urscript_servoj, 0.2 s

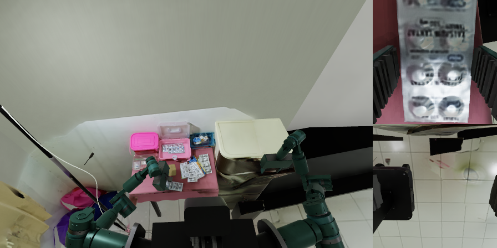R joints -64 49 101 -119 56 142 34, 377 -444 143, 2 0 -100, 1 -100 0, 80. L joints 45 87 -51 -89 -42 110 35, 369 169 21, -4 -21 -98, -98 20 0, 55. Camera -126 46 1221, 63 -1 -77, -4 -100 -2
servoj([-1.1218, 0.8559, 1.7606, -2.0725, 0.9821, 2.4707, 0.5865]) # right
rq_move(0) # right
servoj([0.7877, 1.5108, -0.8876, -1.5502, -0.7363, 1.9162, 0.6196]) # left
rq_move(81) # left

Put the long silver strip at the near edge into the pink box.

servoj([0.7446, 1.5196, -0.9132, -1.5918, -0.7671, 1.9893, 0.5814]) # left
rq_move(92) # left
